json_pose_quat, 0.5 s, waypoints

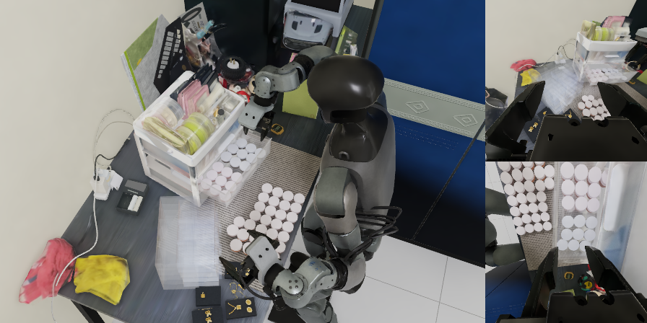R 262 -67 175, 6 32 -95, 99 -10 3, 41. L 157 277 231, 90 -36 -24, -36 -93 5, 82. Camera -49 713 1239, 23 -53 -82, -91 -40 0
{"right": {"position": [0.262, -0.067, 0.175], "rotation": [0.097, -0.731, -0.663, -0.131], "gripper": 0.041}, "left": {"position": [0.157, 0.277, 0.231], "rotation": [0.133, 0.776, -0.131, 0.602], "gripper": 0.082}}

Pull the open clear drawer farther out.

{"right": {"position": [0.264, -0.055, 0.132], "rotation": [0.082, -0.741, -0.656, -0.114], "gripper": 0.040}}
